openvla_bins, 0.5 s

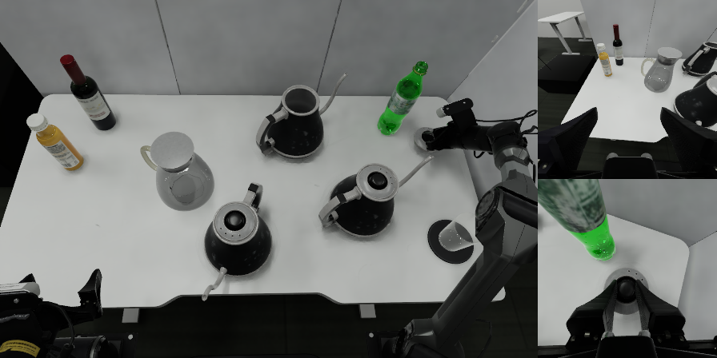R 436 -119 959, -30 -17 94, 91 -36 22, 28. L -339 167 592, -9 -49 87, 100 -6 7, 100. Camera 850, 4 -45 -89

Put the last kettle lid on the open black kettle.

128 128 128 128 128 128 0 128 128 128 128 128 128 255
